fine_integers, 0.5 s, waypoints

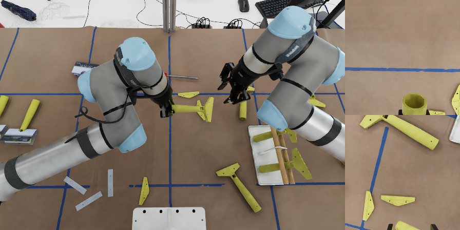R 497 -195 185, -5 23 -97, -96 -28 -1, 53. L 465 -6 145, 0 -28 -96, 100 -2 0, 28. Camera 188 6 779, 36 -2 -93, -2 -100 2
49719,-19480,18461,-23796,17892,2694,5285,46528,-638,14527,20875,20541,-2971,2792

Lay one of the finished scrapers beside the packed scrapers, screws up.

56401,-38765,14765,-28171,11802,2928,5224,47262,4807,15371,22634,19043,-2846,12
